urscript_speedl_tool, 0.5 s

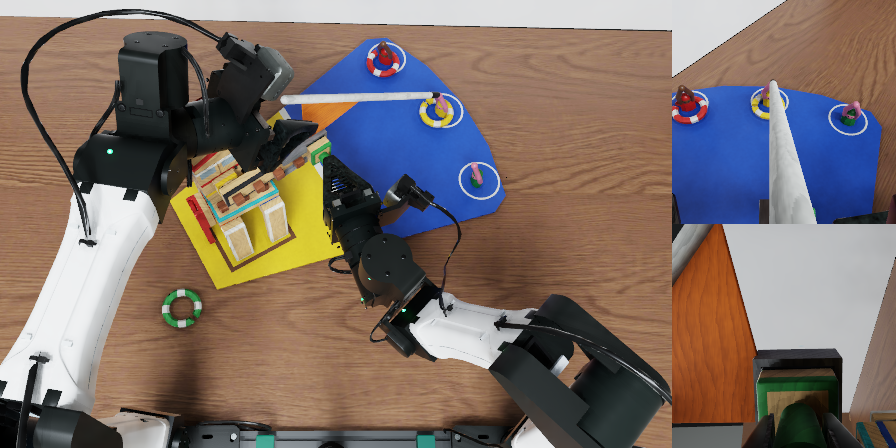R 15 695 347, -36 -1 93, 0 100 1, 18. L -35 591 372, 76 43 49, 57 -6 -82, 71. Camera 893, 3 93 36, 100 -3 0

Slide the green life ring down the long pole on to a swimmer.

speedl(in_tool([-0.003, 0.003, -0.004, -0.03, 0.04, 0.00]), a=5) # right
rq_move(215) # right
speedl(in_tool([0.008, 0.025, -0.166, 0.10, -0.14, -0.17]), a=5) # left
rq_move(73) # left
